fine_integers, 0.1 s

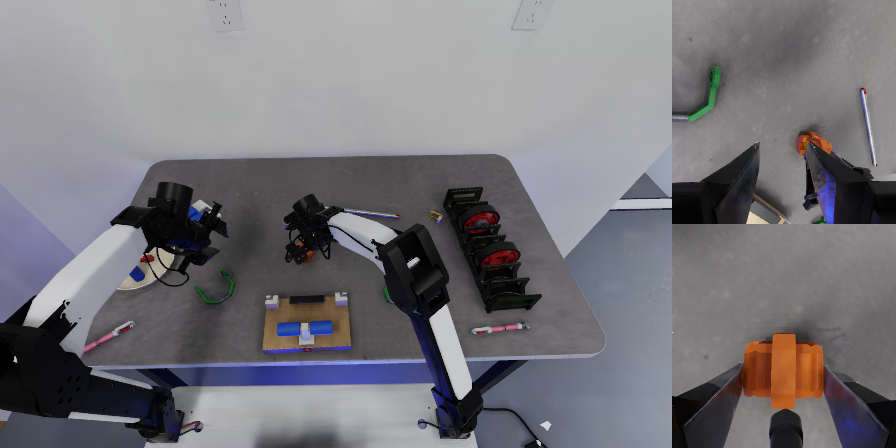R 425 27 52, 34 32 -89, 66 -75 -1, 55. L 351 217 183, 47 -24 -85, 70 -49 52, 35. Camera -126 -53 815, 64 -1 -76, -1 -100 0
42493,2694,5221,-27010,-10193,-6572,5496,35103,21668,18338,23425,12545,4282,3530

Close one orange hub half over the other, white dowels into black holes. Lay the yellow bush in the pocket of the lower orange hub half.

42815,2999,5024,-26763,-10166,-6791,1423,35187,21635,18528,23392,12474,4379,3585
